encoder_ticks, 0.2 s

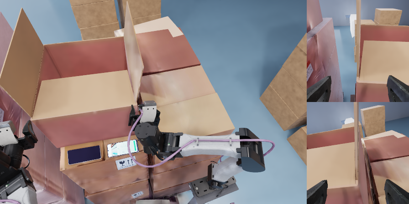R joints 61 79 58 8 66 23, 309 -69 348, 99 -9 -9, -11 -98 -19, 65. L joints 24 60 48 6 29 2, 364 380 364, 99 -10 -9, -10 -99 2, 63. Camera -132 30 1024, 54 -19 -82, -32 -95 0
2739,2948,2710,2137,2796,2310,65,2317,2735,2594,2118,2381,2073,63

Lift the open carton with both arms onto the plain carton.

2739,2949,2711,2137,2796,2309,65,2324,2735,2578,2131,2394,2083,63
